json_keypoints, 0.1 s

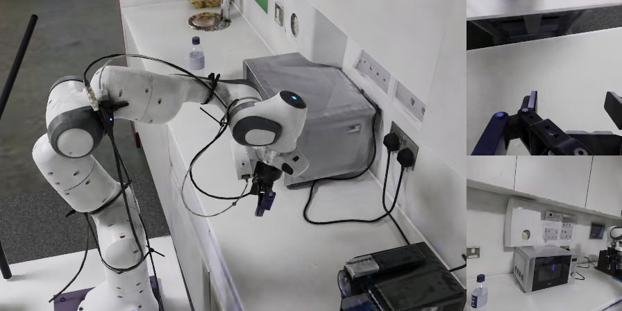R 18 -357 177, 8 22 -97, 99 -12 6, 76. Camera -1075 4 1201, 77 -21 -60, -26 -96 0
{"arm": {"points": [8.0, -383.0, 293.9, -29.5, -351.0, 174.4, 65.8, -362.7, 180.0]}}

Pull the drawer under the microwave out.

{"arm": {"points": [57.3, -365.7, 289.6, -0.9, -342.9, 177.5, 89.6, -337.3, 168.7]}}
